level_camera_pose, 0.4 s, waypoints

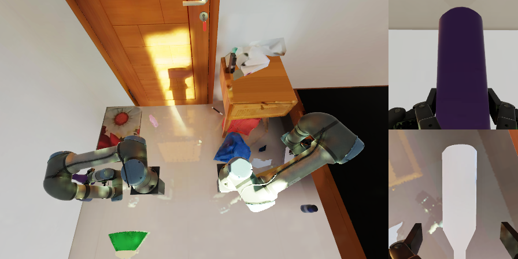R 792 1281 420, 5 99 16, 94 1 -33, 88. L -881 1301 244, -85 53 -3, 4 1 -100, 59. Camera 1429, -2 89 46, 100 2 0
R698820355505599516594501467088 L280825311415553497504501400059

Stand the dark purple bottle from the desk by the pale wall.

R699827356506599516594500466088 L279827311415553497504501400020
